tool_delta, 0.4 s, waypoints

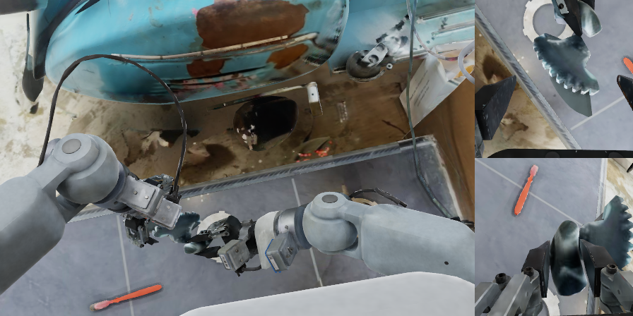R -83 1068 169, -82 57 -3, -41 -55 72, 29. L -134 1007 211, 28 96 -4, -39 7 -92, 89. Camera 1191, 0 95 31, 100 0 0

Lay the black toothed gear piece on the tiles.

R501500501500500500471 L502502563500498498501
